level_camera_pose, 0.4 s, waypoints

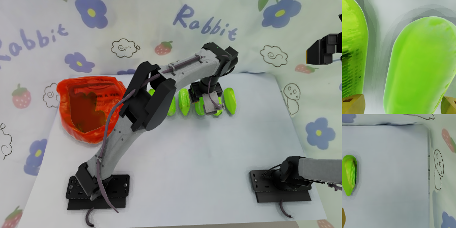R 438 331 343, 0 89 46, 100 -1 3, 94. L 151 596 374, 5 100 5, -97 6 -24, 59. Camera 640, 3 89 45, 100 -3 0
R609583336500589546600499503094 L538649343505600505403506476059

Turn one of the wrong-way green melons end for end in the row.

L536654344502600502403503474058
